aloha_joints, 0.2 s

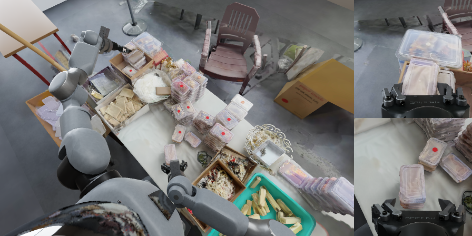R joints -14 69 -76 124 98 -30 67, 226 117 147, 29 42 -86, 81 -58 -1, 88. L joints 37 -18 -11 -30 -44 31 39, 504 871 248, 66 20 -72, 28 -96 -1, 70. Camera 131 -9 1067, 29 30 -91, 72 -69 0
[0.645, -0.313, -0.184, -0.518, -0.763, 0.546, 0.673, 0.69, -0.237, 1.200, -1.331, 2.172, 1.715, -0.529, 1.175, 0.86]

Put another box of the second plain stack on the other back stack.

[0.571, -0.331, -0.157, -0.455, -0.722, 0.538, 0.696, 0.51, -0.190, 1.234, -1.371, 2.158, 1.736, -0.492, 1.179, 0.86]
